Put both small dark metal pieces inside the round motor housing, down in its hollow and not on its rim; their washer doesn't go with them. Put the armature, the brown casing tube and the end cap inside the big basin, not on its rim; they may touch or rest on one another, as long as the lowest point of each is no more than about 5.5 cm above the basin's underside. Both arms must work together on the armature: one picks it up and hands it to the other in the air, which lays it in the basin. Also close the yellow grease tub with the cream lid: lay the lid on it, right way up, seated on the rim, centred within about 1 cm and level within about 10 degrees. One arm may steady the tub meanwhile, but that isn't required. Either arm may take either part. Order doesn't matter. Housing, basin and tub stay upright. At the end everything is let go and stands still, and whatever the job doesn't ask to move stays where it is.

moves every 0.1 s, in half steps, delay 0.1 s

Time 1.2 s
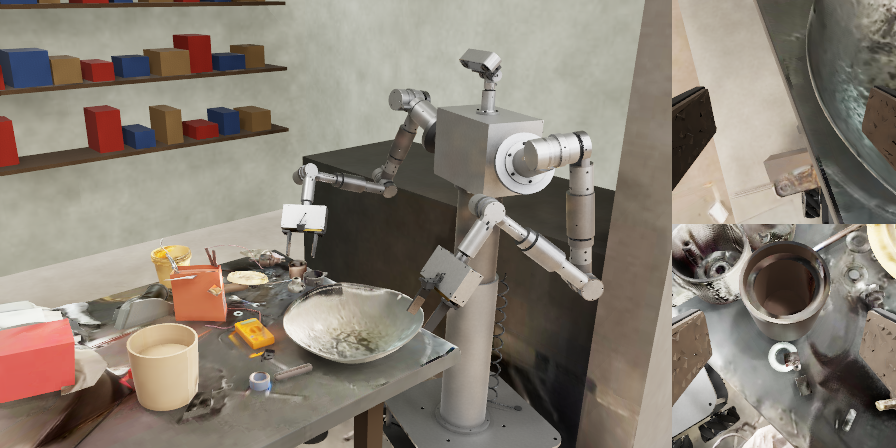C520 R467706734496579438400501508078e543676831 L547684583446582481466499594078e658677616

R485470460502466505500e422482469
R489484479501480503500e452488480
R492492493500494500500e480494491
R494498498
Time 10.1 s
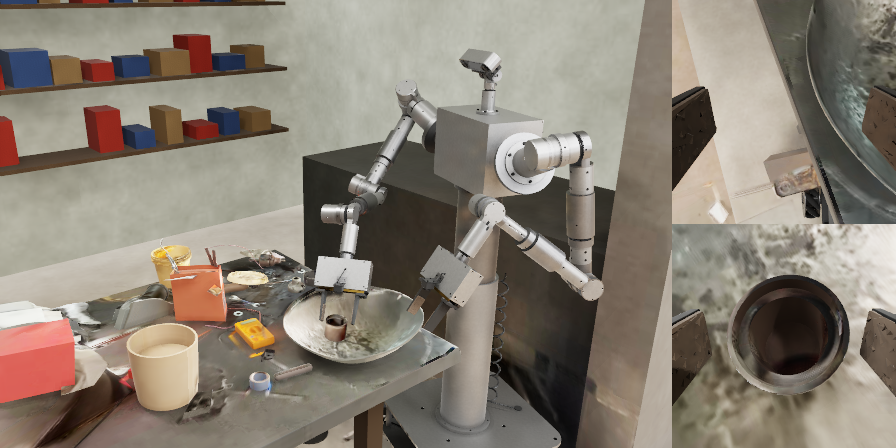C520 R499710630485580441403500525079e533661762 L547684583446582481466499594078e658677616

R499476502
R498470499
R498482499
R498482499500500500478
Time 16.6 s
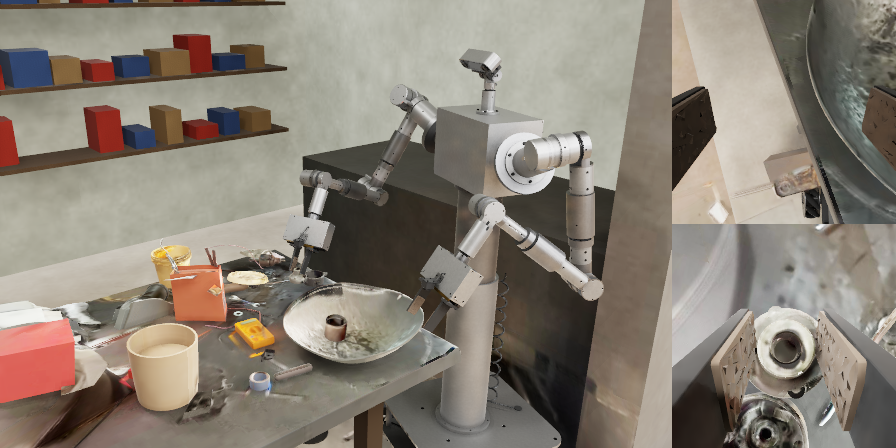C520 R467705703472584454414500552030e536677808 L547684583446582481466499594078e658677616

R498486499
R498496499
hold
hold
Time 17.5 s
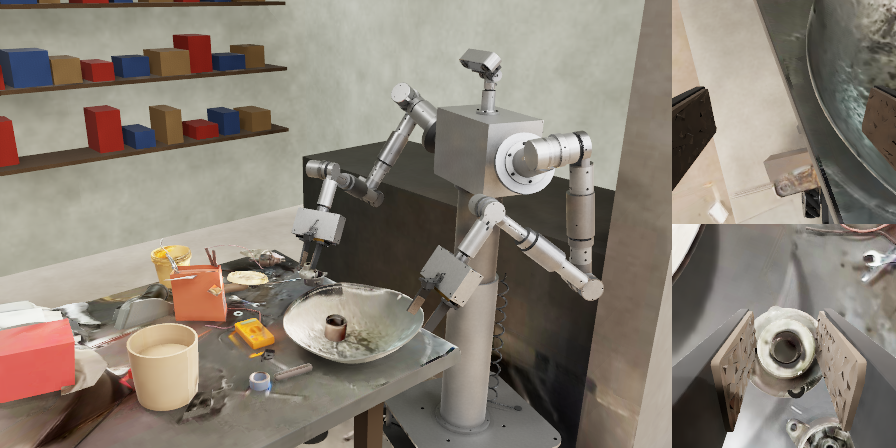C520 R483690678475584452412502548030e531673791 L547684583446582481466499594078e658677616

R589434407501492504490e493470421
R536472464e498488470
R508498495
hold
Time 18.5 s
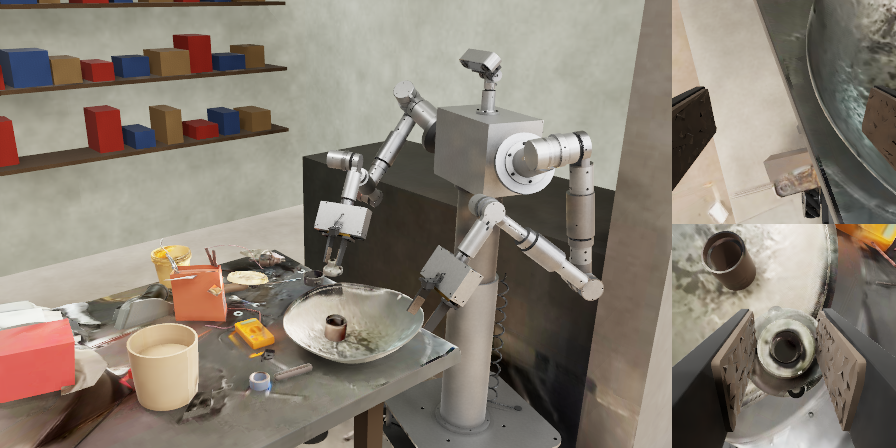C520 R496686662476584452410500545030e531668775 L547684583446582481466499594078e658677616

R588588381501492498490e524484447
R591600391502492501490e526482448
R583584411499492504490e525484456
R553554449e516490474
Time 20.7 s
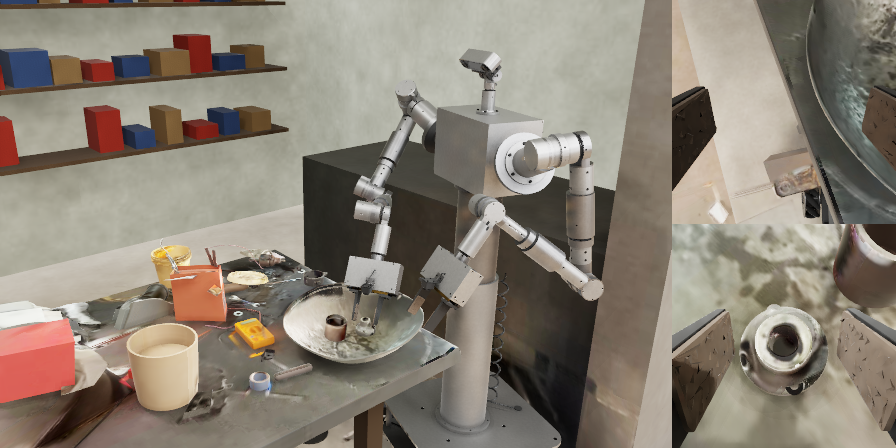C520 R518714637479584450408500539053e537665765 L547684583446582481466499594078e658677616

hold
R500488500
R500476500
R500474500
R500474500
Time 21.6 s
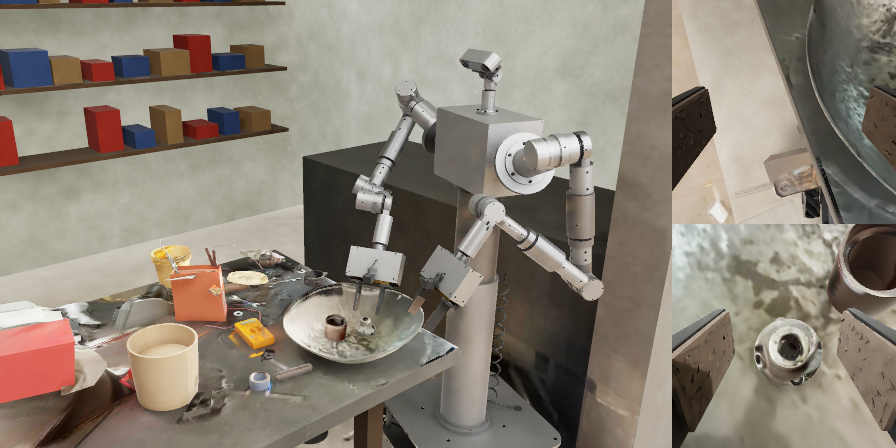C520 R518705636479584450408500538053e536663763 L547684583446582481466499594078e658677616

R500474500
R498474499
R500472500
R501472498
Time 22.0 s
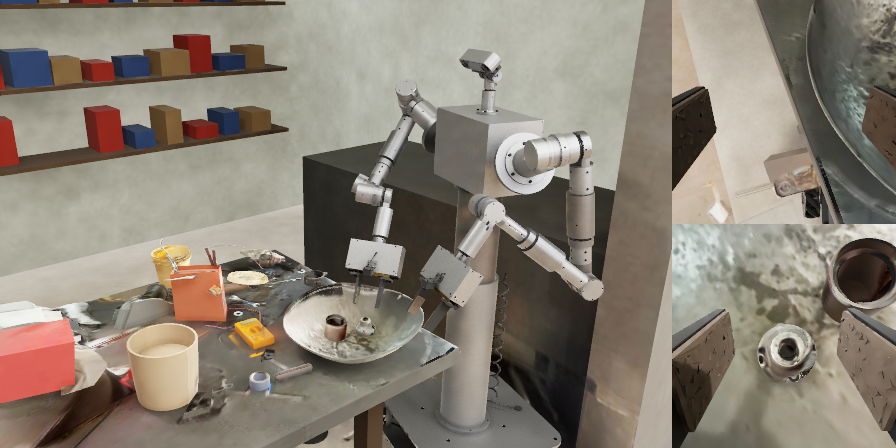C520 R518700636479584450408500538053e535662762 L547684583446582481466499594078e658677616

R500474500
R500474500
R500474500
R498472499
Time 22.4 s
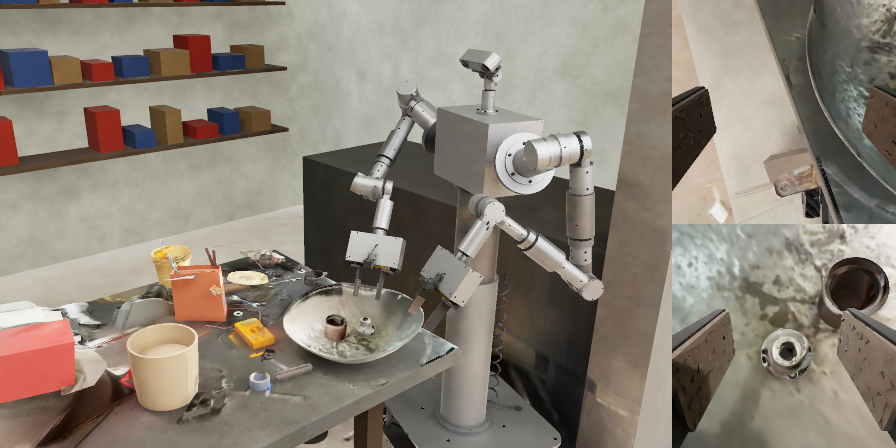C520 R518694636479584450407499538053e534661760 L547684583446582481466499594078e658677616

R500470500
R500474500
R500486500
hold
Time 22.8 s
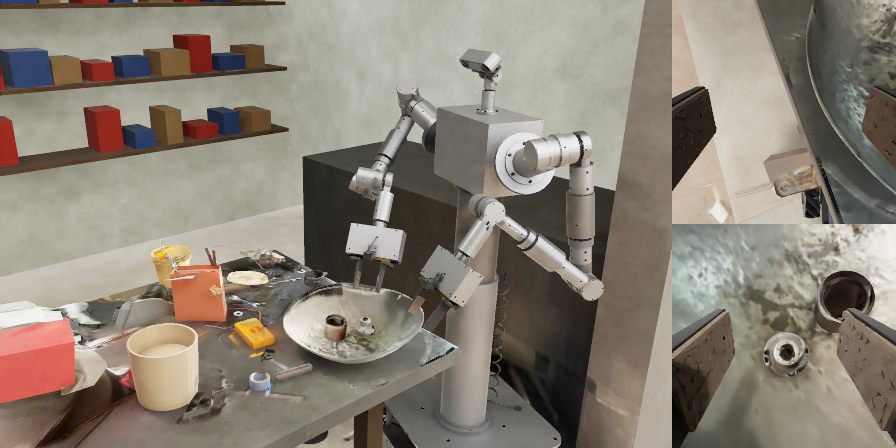C520 R518689636479584450407499538053e533660759 L547684583446582481466499594078e658677616

hold
hold
R470504517501510496500e496506511
R393518572502534490500e485522541
R299538654502564484500e475542585
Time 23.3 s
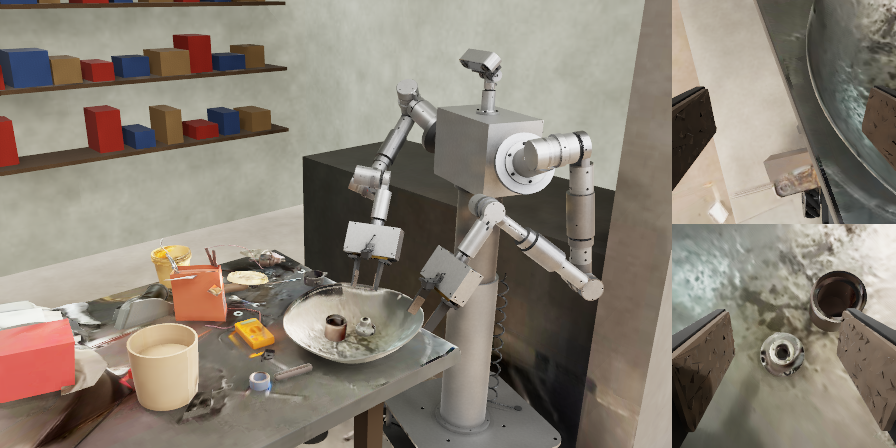C520 R510689642477585452412503547053e532662764 L547684583446582481466499594078e658677616

R236562746505590481500e472556624
R345540663504554489500e486532578
R346548712507560492500e491532595
R310552822510590491500e497540637
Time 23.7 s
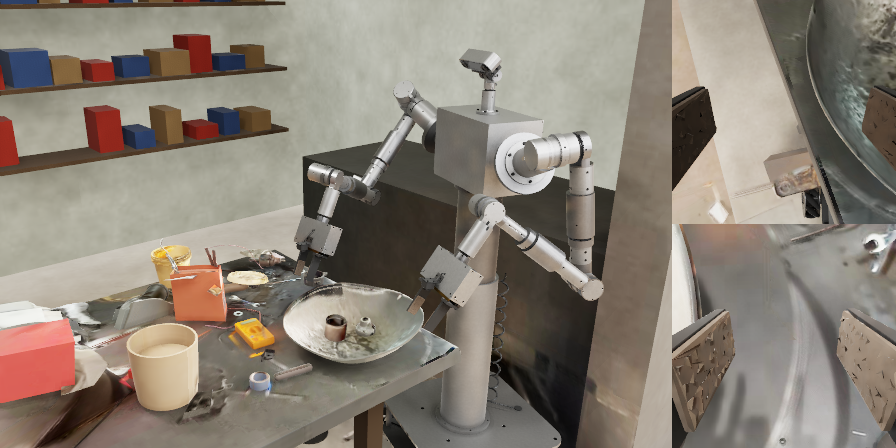C520 R469698682466588468446510584053e528669783 L547684583446582481466499594078e658677616

R365540742510564495500e499526597
R413524720511552500500e506518589
R419518758510562502500e512516602
R437514720512550502500e512510585
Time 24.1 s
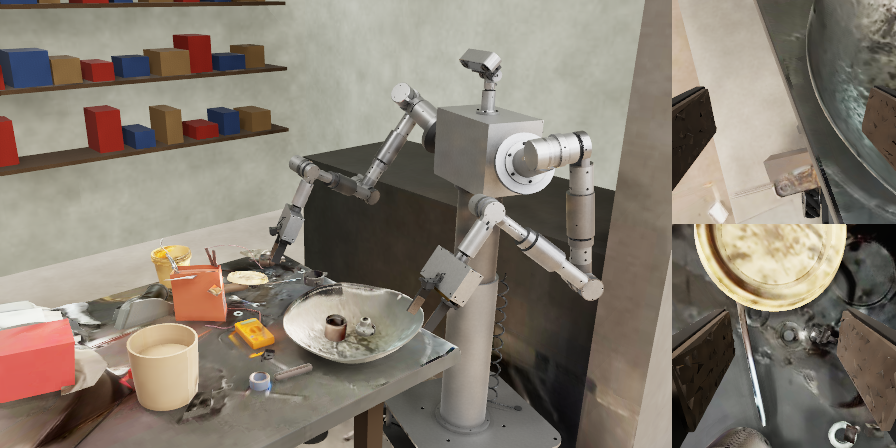C520 R440706743458591498498502600053e528674801 L547684583446582481466499594078e658677616

R479502586506518502500e505502534
R498500512
hold
hold
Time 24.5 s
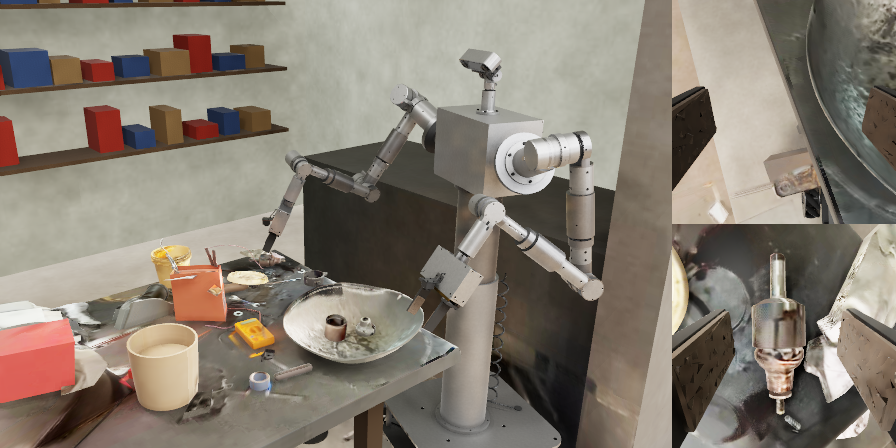C520 R439707753458591503505499600053e528674809 L547684583446582481466499594078e658677616

hold
R494508498509500499500
R491518495520498499500
R490520492520498499500
R491520495515498499500
R495520496511498500500
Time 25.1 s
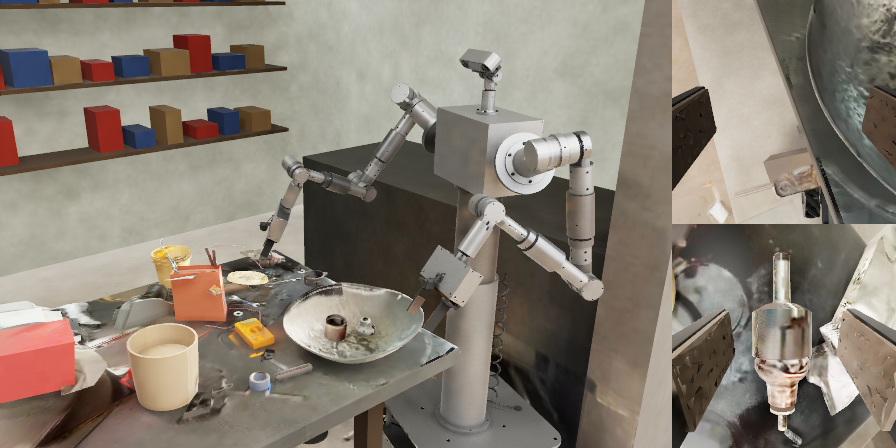C520 R437711752459590513503487599053e525673806 L547684583446582481466499594078e658677616

R497522497
R498524499
R500524500
R501522498
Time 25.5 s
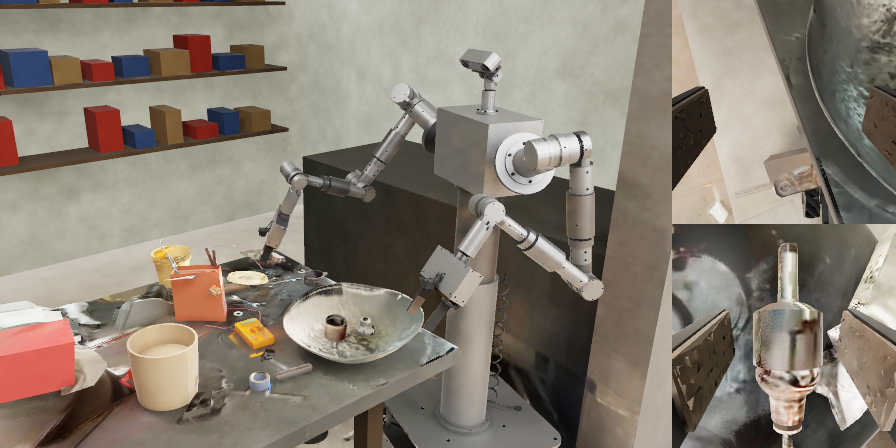C520 R436715751459590515503485599053e525673805 L547684583446582481466499594078e658677616

R500524500
R500518500
R502514501
R500508500
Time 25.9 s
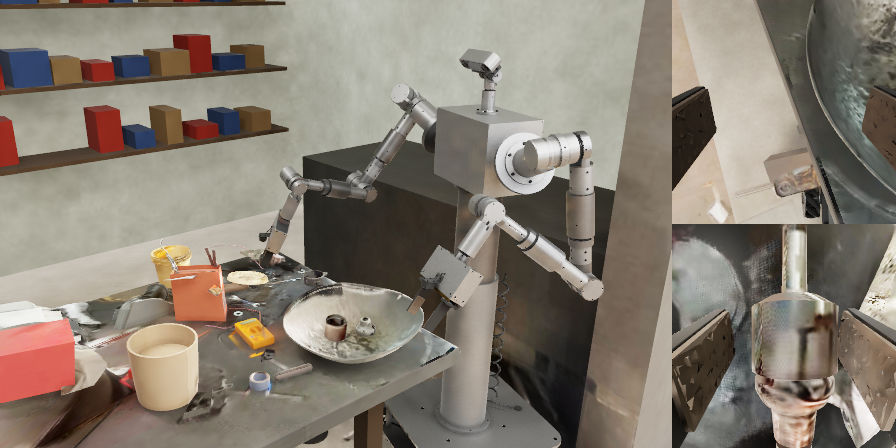C520 R437719751459590515503485599053e526674806 L547684583446582481466499594078e658677616

R500504500
R500502500502500501460
R500500500502500501460
R501500498500500500460
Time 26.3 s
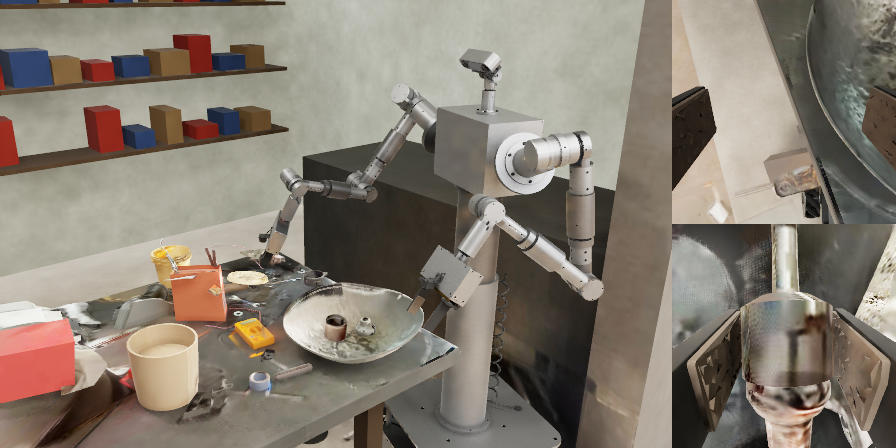C520 R436720752458589517503483599041e526674806 L547684583446582481466499594078e658677616

R501500498500500500460
R501500498500500500460
R500488500
R500476500
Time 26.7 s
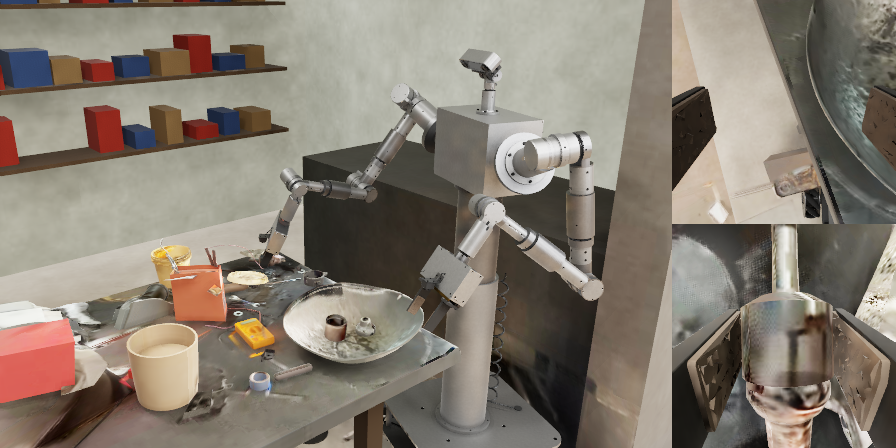C520 R437719752458589516503484599041e526674805 L547684583446582481466499594078e658677616

R500474500
R498472499
R497470501
R497470501
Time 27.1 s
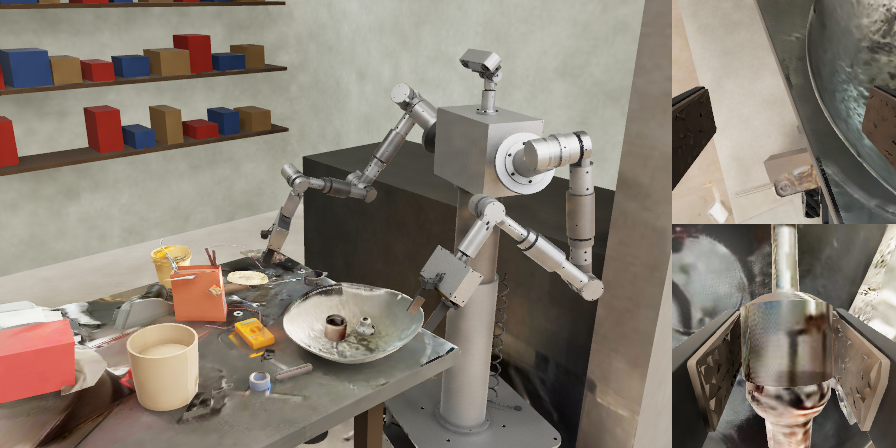C520 R438714750460590516503484599041e525673805 L547684583446582481466499594078e658677616

R497470501
R498472499
R497472501
R497470501
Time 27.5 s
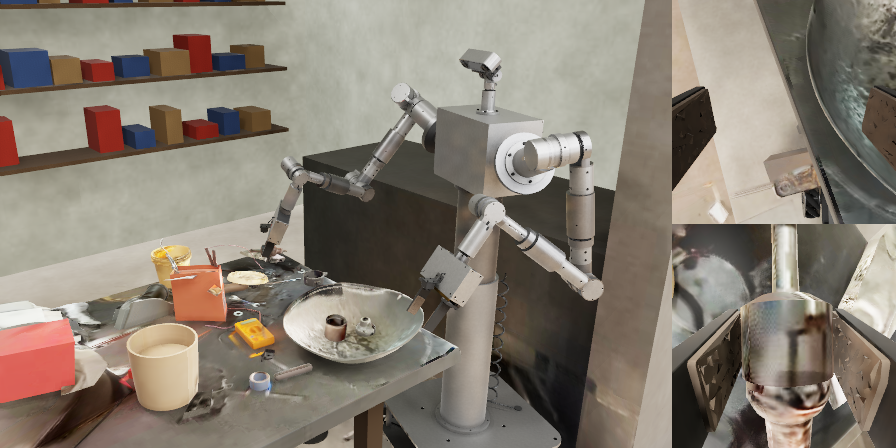C520 R438709750460590516503484599041e523672804 L547684583446582481466499594078e658677616

R498470499
R498470499
R499482502
R499494502
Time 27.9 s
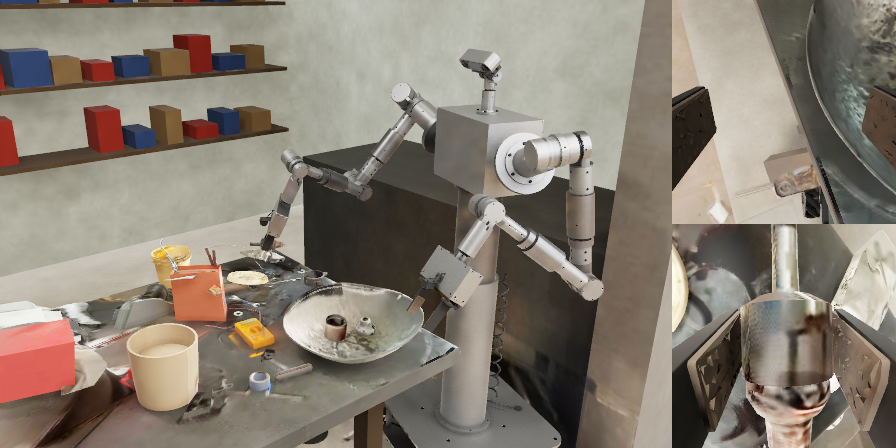C520 R438704750460590516503484599041e522671803 L547684583446582481466499594078e658677616

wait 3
R500498494500498500490e499500497
R505500474499490496490e497498490
R514504450499476491490e496496482
R523504425500466489490e495494473
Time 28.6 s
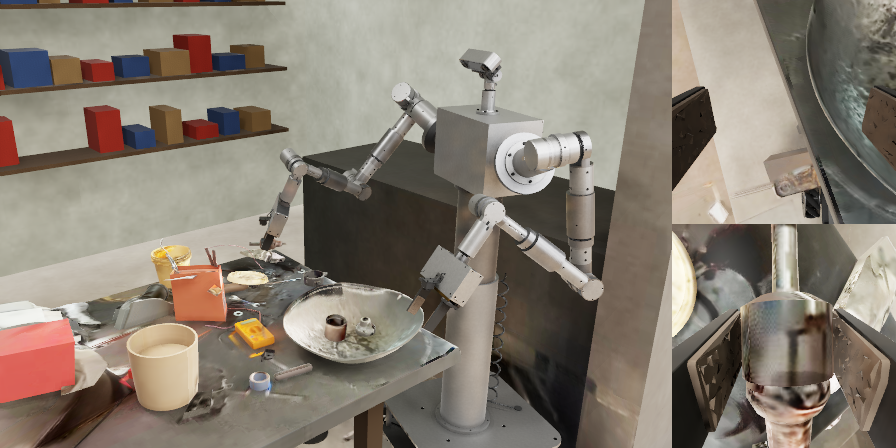C520 R438703747461591513494484598041e521670801 L547684583446582481466499594078e658677616

R532504407498458487490e494492464
R541502387497448486490e495490456
R550498374497442486490e494486451
R563492363497434486490e493482444
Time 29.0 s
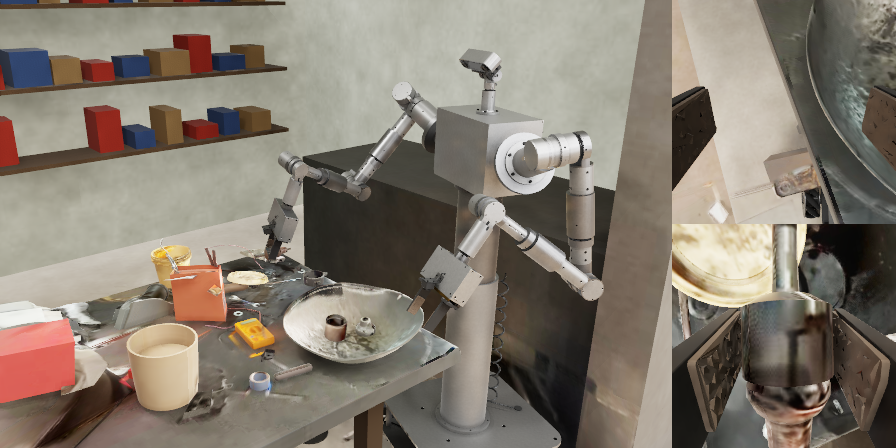C520 R447704724469595498457488589041e519668793 L547684583446582481466499594078e658677616

R573486358494430487490e495480443
R583482356493428489490e498480442
R589478362493428491490e500478442
R599472364490426492490e502476443
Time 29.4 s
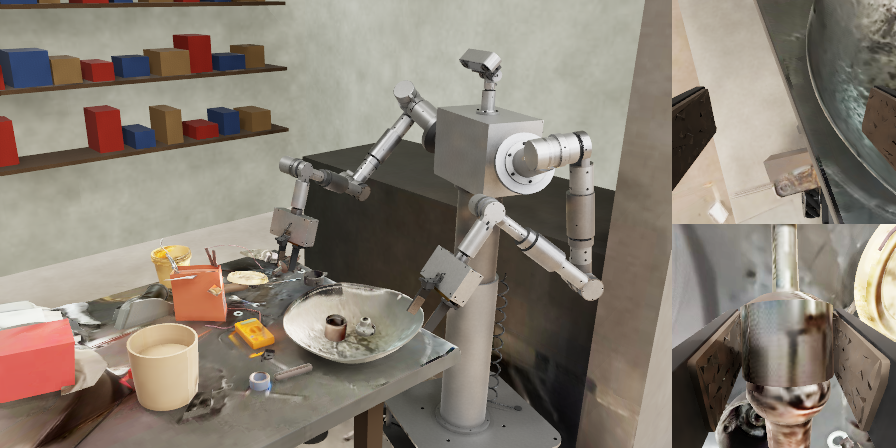C520 R464701694483597480416496554041e519664781 L547684583446582481466499594078e658677616

R600470377489428494490e503476446
R605468383487428495490e505476446
R602466395486434497490e507476451
R597466410487440500490e508476456
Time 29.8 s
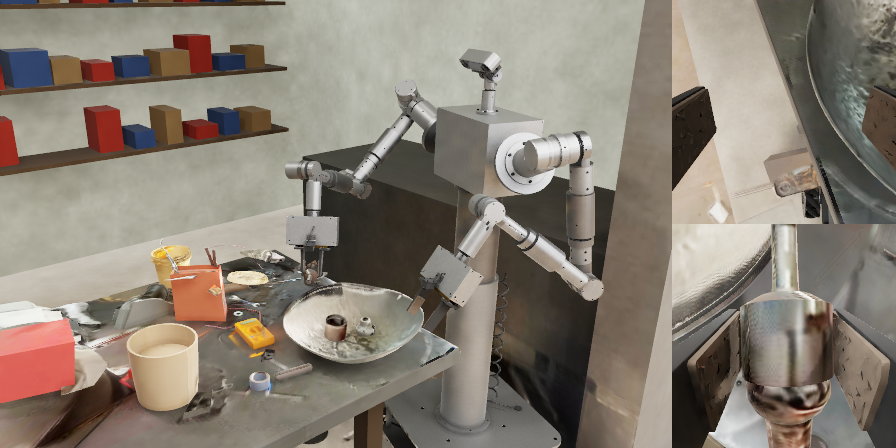C520 R483696672499595469400502509041e519659771 L547684583446582481466499594078e658677616

R589468424487446500490e508478460
R578472437489456500490e508482467
R565478451491464501490e506484472
R548482467494472500490e505488481
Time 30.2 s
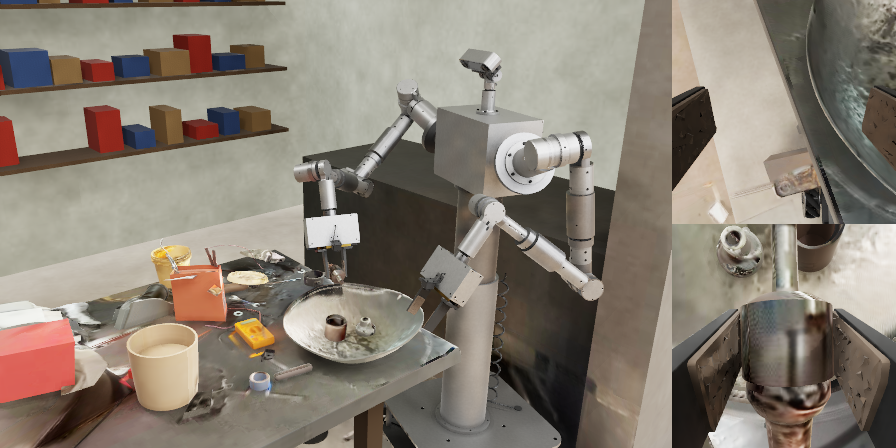C520 R502689656513592463405500468041e521655763 L547684583446582481466499594078e658677616

R526490482496486499490e502494490
R509496493e501498498
hold
hold
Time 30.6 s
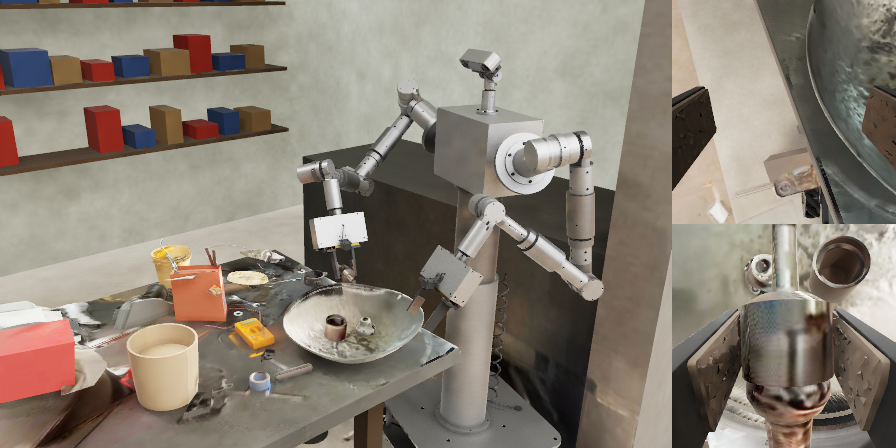C520 R505688654516591462407500462041e521654761 L547684583446582481466499594078e657677616

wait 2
L493502506500504500500e492502497
L476512525501516496500e478506490
L454522549503534492500e456510480
L437526568501548492500e437512473
L424526587501560492500e420512469
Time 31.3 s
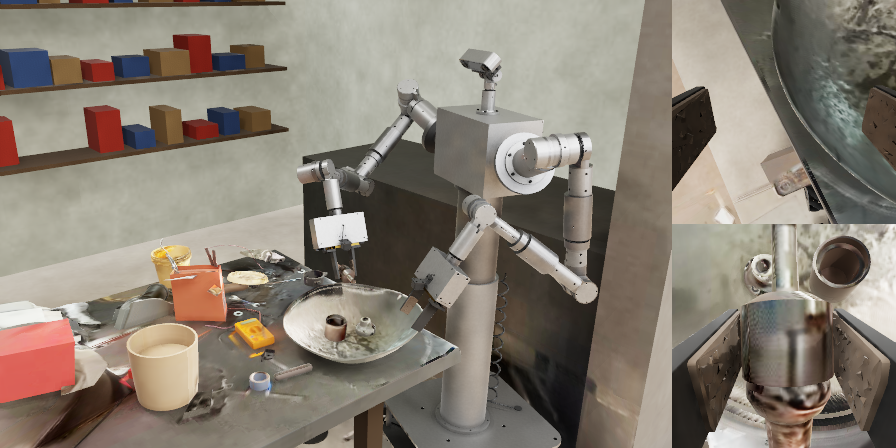C520 R505688654516591462407500462041e521654761 L539688592446584494488500599078e649678613

L419520600503570492500e404510465
L419508607503574497500e395504466
L422496610503580499500e389498466
L434484606504580501500e386490469
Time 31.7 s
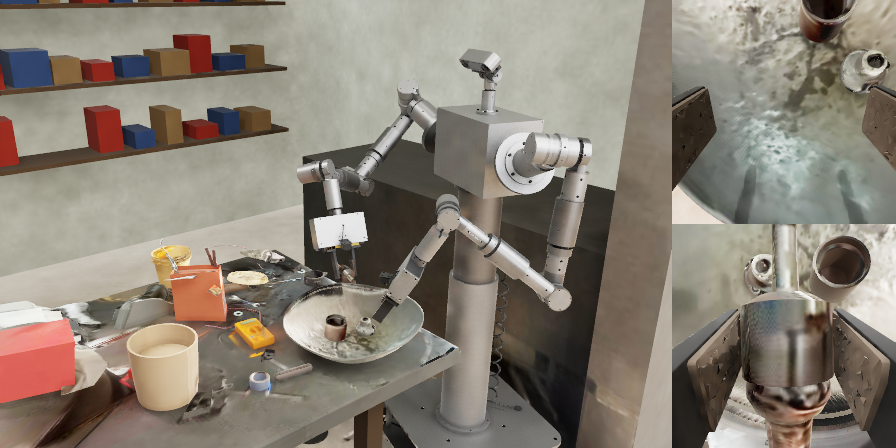C520 R505688654516591462407500462041e521654761 L523691616455586524544498590078e629679606

L440472600505576504500e389484472
L450464590506570507500e396478477
L461458577505564508500e409476482
L473460563505554508500e424476485
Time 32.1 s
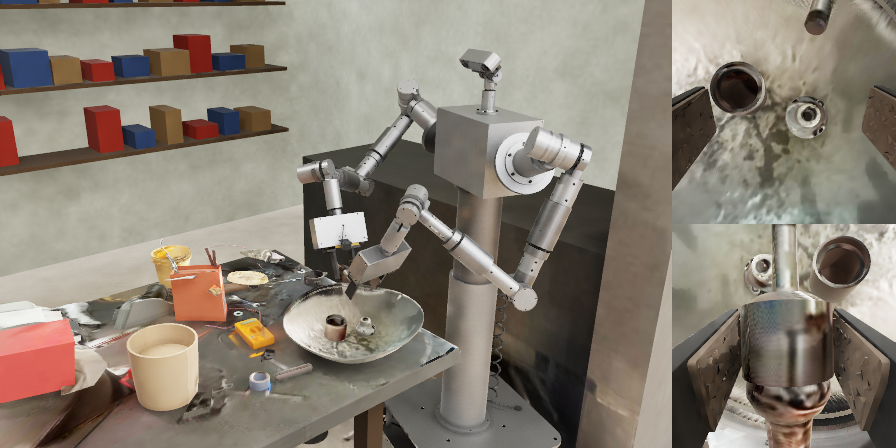C520 R505688654516591462407500462041e521654761 L513685635471584547584498555078e609676601

L482466544505538508500e444480490
L489478524502522505500e468488495
L495492509502508501500e485494499
hold
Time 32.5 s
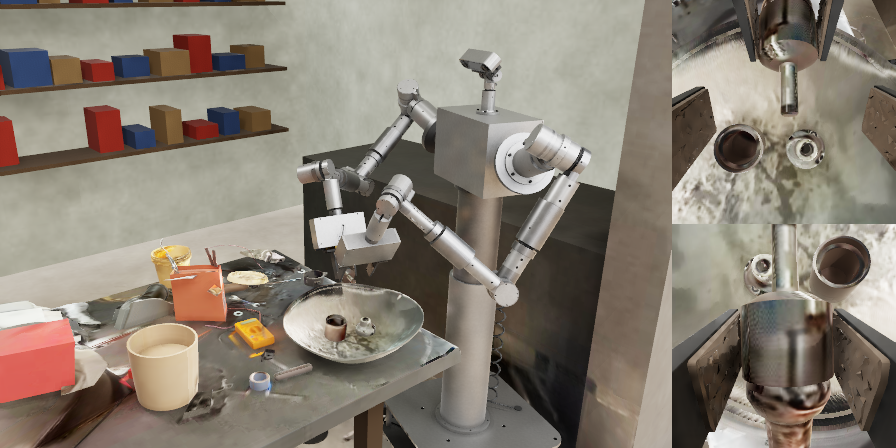C520 R505688654516591462407500462041e521654761 L510680641477581553593501538078e600672600

hold
hold
hold
L501504504500500500460
L497510508500500500460
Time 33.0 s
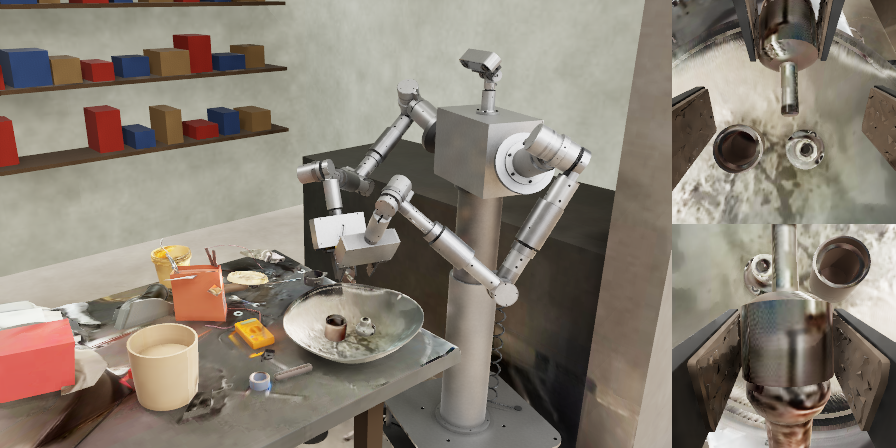C520 R505688654516591462407500462041e521654761 L510681641478581554593501538060e600672600

L497512508500500500474
L498510506500500500491
L498508506
L497508508
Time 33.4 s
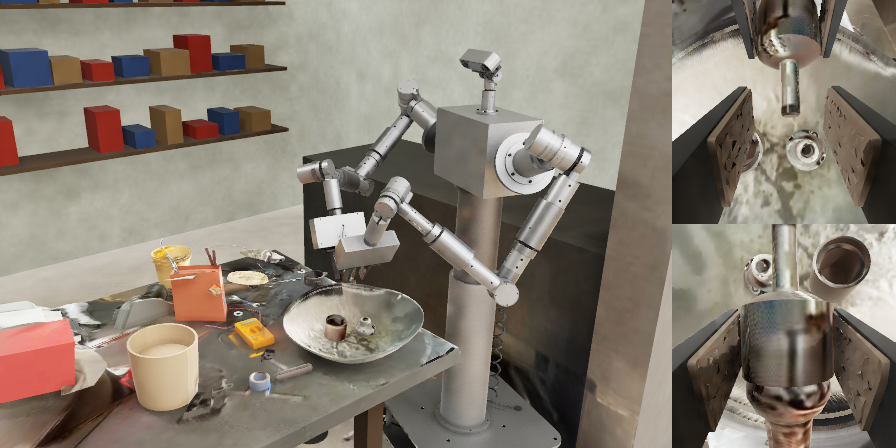C520 R505688654516591462407500462041e521654761 L510683642478582553593501538035e600673600

L498508506
L499508504
L500508506
L501504504
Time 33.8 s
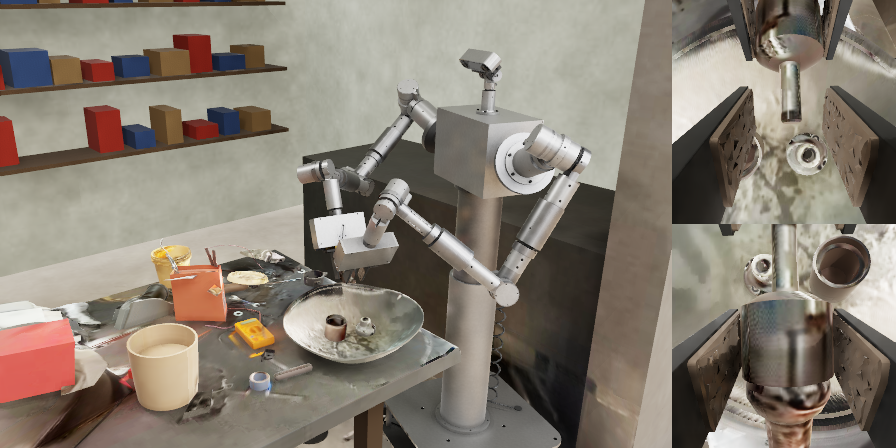C520 R505688654516591462407500462041e521654761 L509684643478582553593501538035e601673601

L499504502
L499504504
L499506504
L499506504
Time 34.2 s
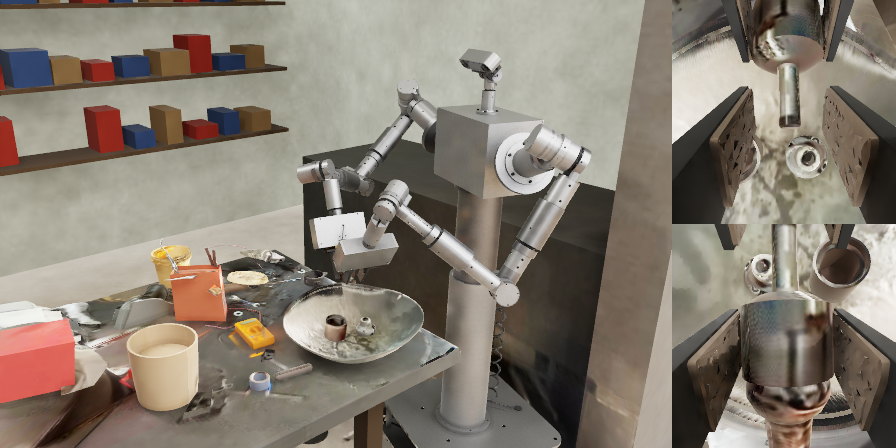C520 R505688654516591462407500462041e521654761 L509685644478582553593501538035e601673601

L499504504
L499504504
L499504504
L499504504
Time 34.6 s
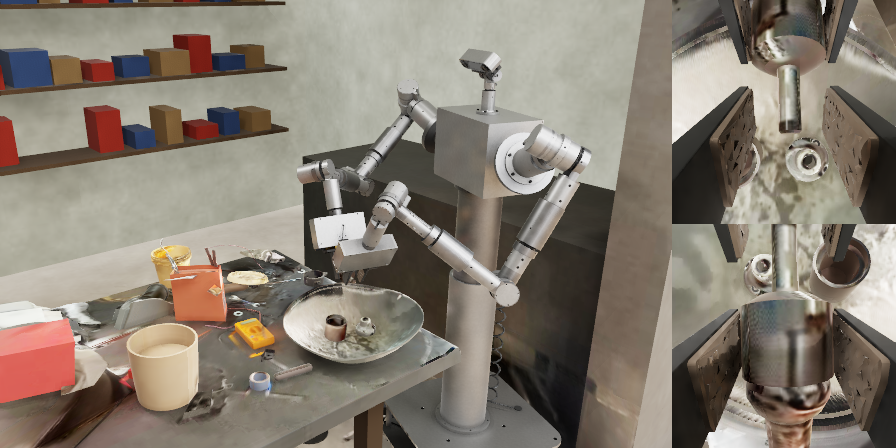C520 R505688654516591462407500462041e521654761 L509686644478582553593501538035e601673602

L499506504
L499506502
L499504502
L499504502
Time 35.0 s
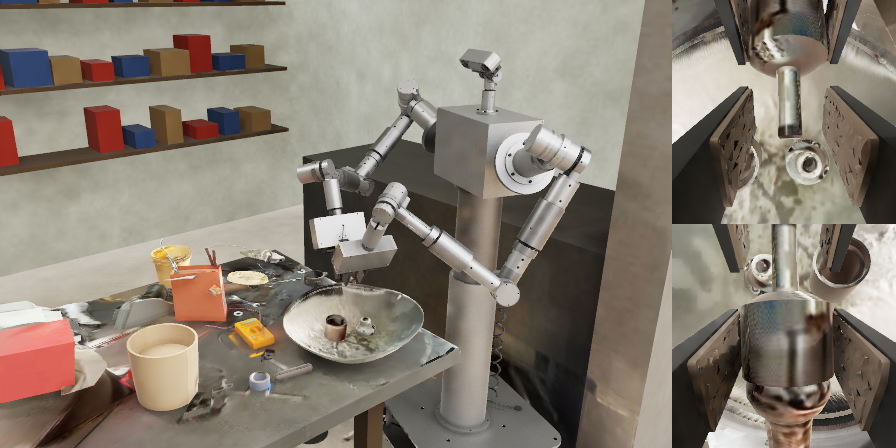C520 R505688654516591462407500462041e521654761 L509687645478582553593501538035e602674602

L499502502500500500465
L499500502500500500465
L500500500500500500484
L500500500500502500489
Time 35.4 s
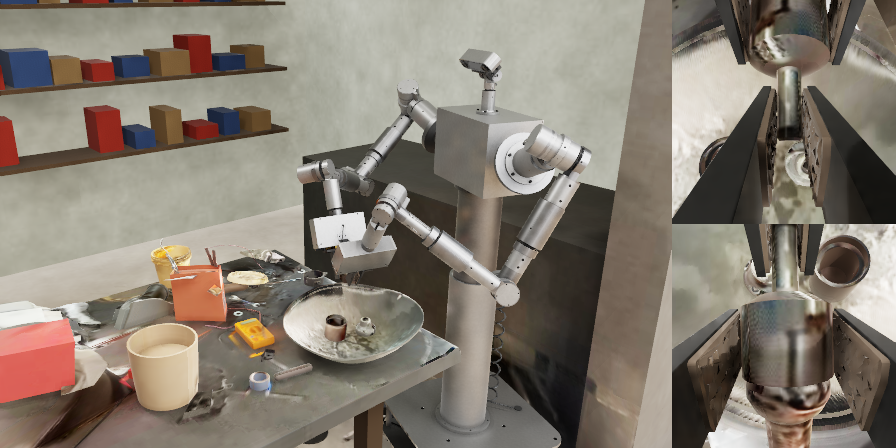C520 R505688654516591462407501463041e521654761 L509687645478582553592500539012e602674602

L500500500500500500489
L500500500499500502489
hold
hold
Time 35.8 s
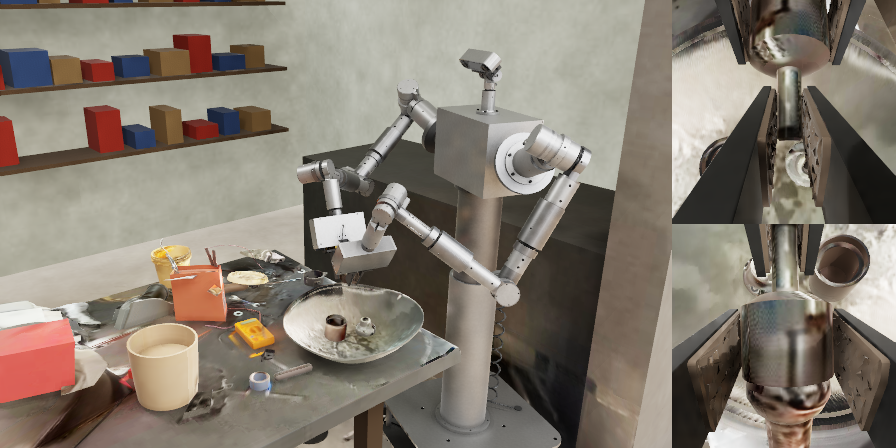C520 R505688654516591462407501463041e521654761 L508687645477582553592500539012e602674602

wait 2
R500500500500500500518
R500500500500500500518
R500500500500500500513
hold
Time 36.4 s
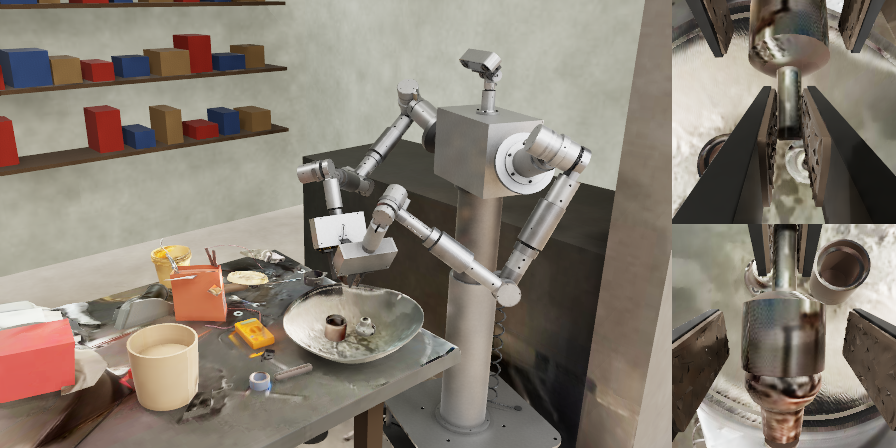C520 R505688653516591462408500461059e521654761 L509689644478582552593501538012e603674602

hold
hold
R499488504
R498476506
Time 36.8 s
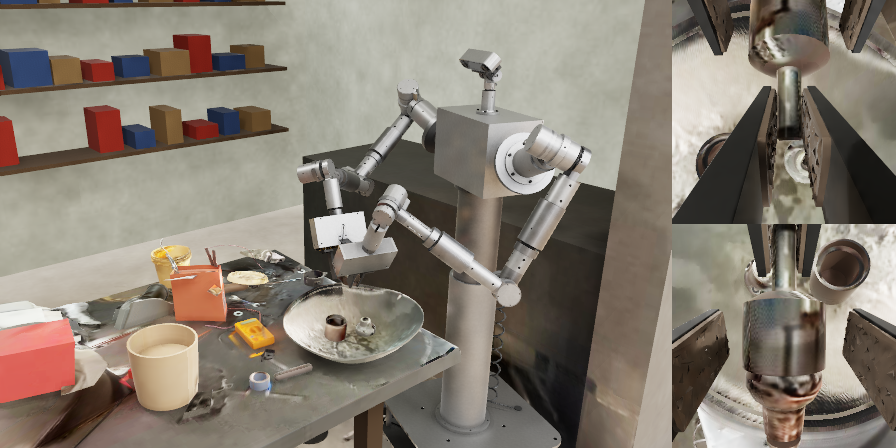C520 R505687653516591461408499461059e521654761 L509688644478582552592500538012e603674602

R498472506
R498478506
R495478507
R495474507e507498492
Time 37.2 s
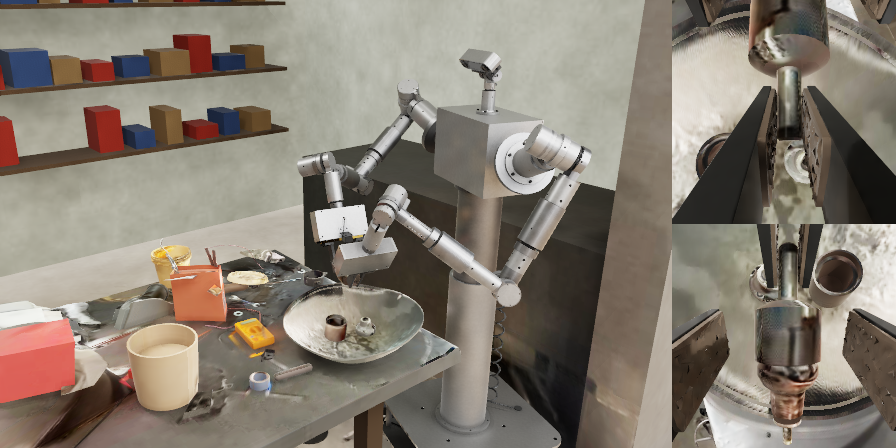C520 R506682654516591461408500461059e520653760 L509688644478582552592500538012e603674602

R495472507e510496489
R498476506
R499488502
hold
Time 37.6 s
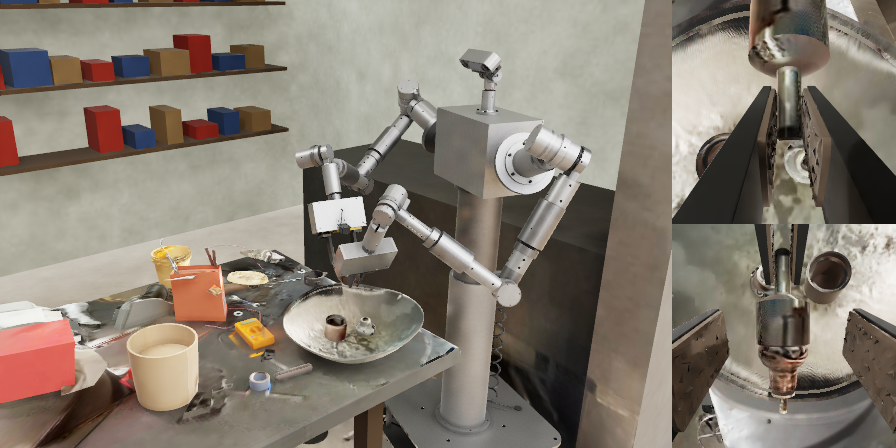C520 R504677655516591461408499462059e521652759 L509688644478582552592500538012e603674602

hold
hold
L503514480e507500492
L512548426497500497490e530502470
L528584365e555502450
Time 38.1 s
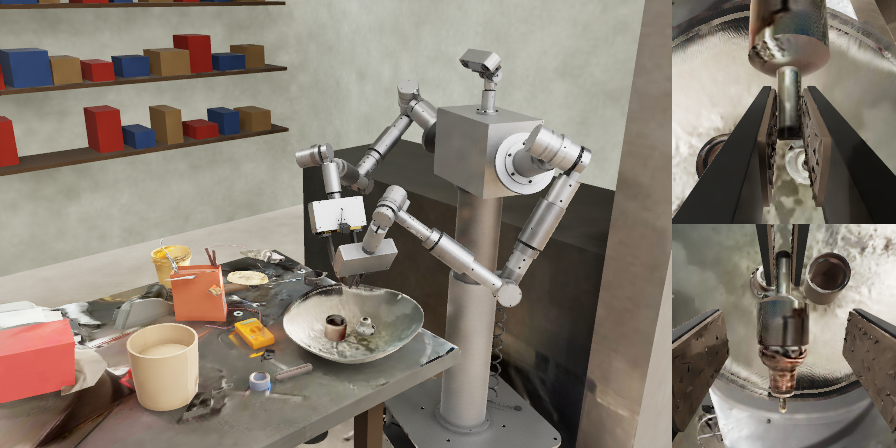C520 R504677655516591461408500462059e521652759 L510691640479582553593501536012e606674599

L545598331495498496490e573500439
L552584346e569496446
L543556394e549496465
L518522456e522498487
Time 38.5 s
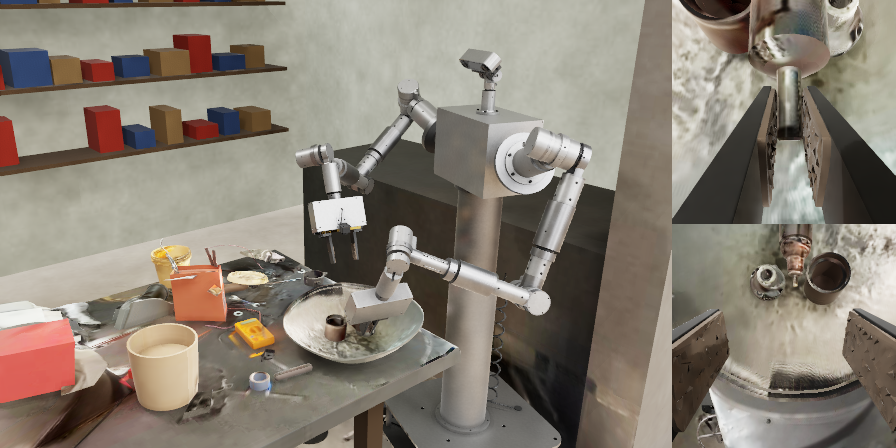C520 R504677655516591461408500462059e521652759 L519709608480584550592500538012e617674591

L503504491
hold
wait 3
L500512500
L500522500
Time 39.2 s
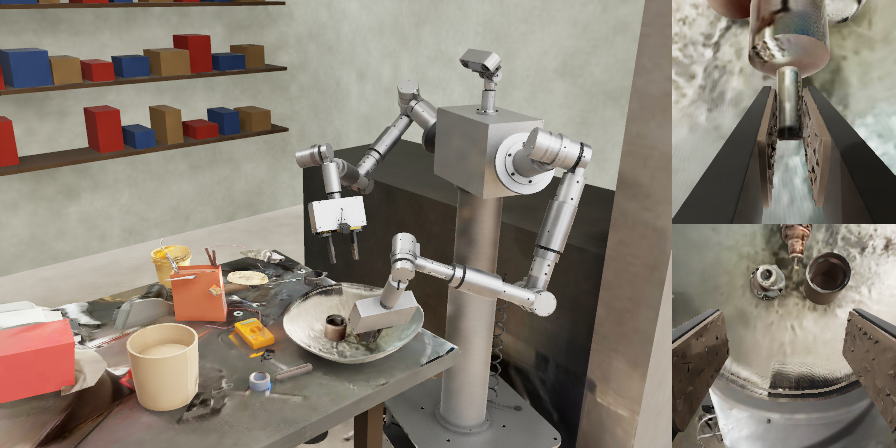C520 R504677655516591461408500462059e521652759 L519710607480584550592500538012e619674589

L502518501
L502518501
L500518500
L500518500
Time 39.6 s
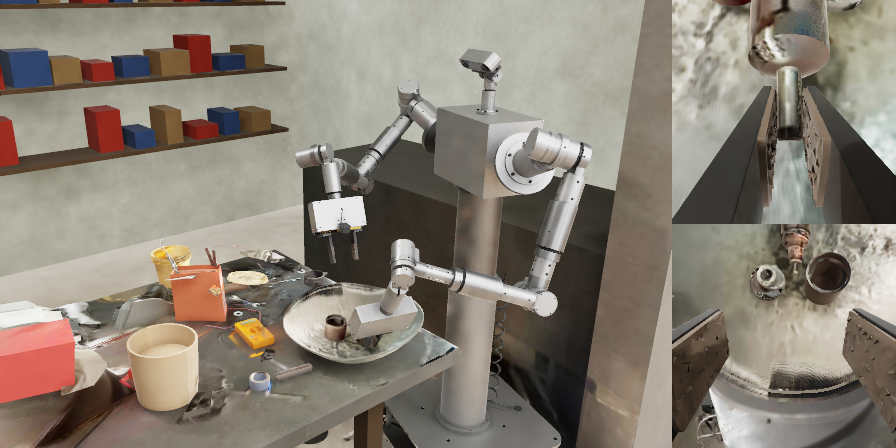C520 R504677655516591461408500462059e521652759 L519714607480584550592500538012e620674590

L500512500
L502510501
L500510500
L500508500
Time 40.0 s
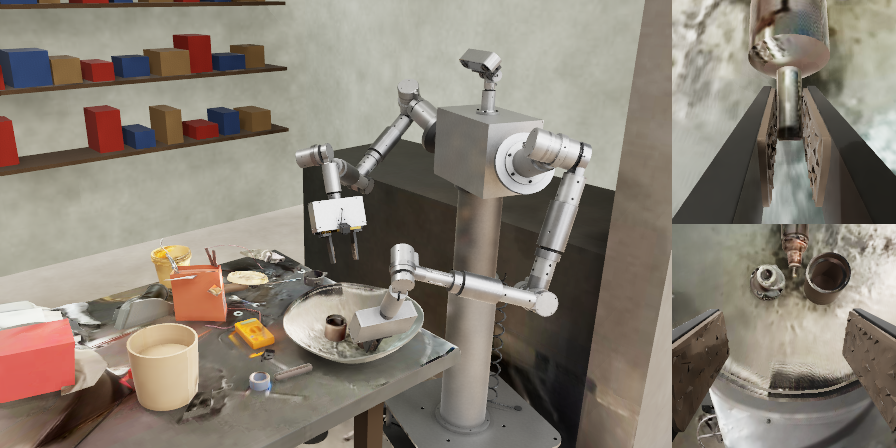C520 R504677655516591461408500462059e521652759 L519717607480584550592499538012e620674590

L500504500
L500502500498500499521
L500502500498500499521
L499500502499500502510
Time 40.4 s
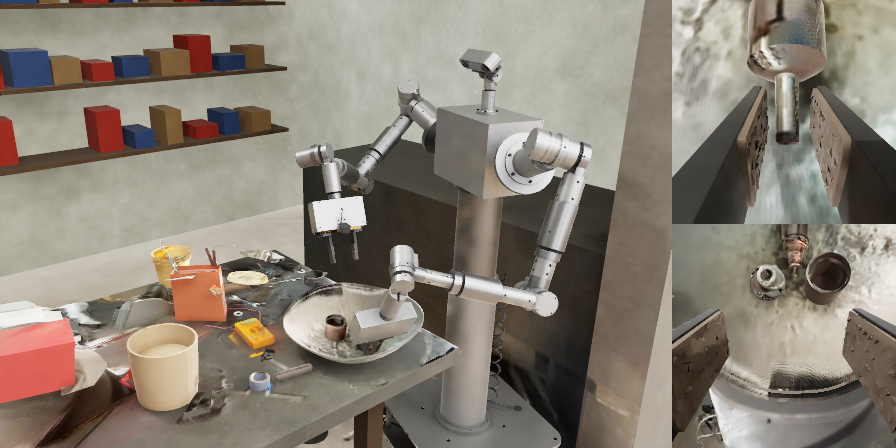C520 R504677655516591461408500462059e521652759 L519717608480584550593500538032e620674591

hold
hold
hold
L501488498
L500476500
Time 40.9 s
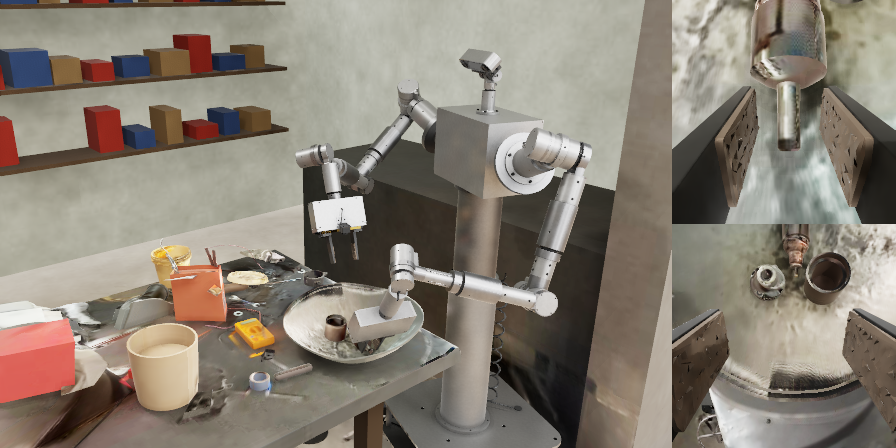C520 R504677655516591461408500462059e521652759 L518716608478584550592501538032e620674591

L498472499
L498472499
L500484500
L500496500
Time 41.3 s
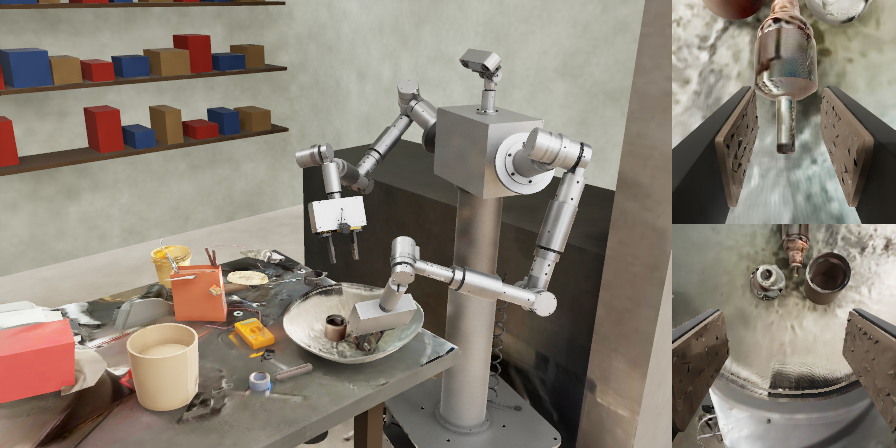C520 R504677655516591461408500462059e521652759 L518711609478584550593501538032e619674590

hold
hold
L512462466501492498500e504494484
L547380400497474497500e518482451
L581324359491462497500e532470429
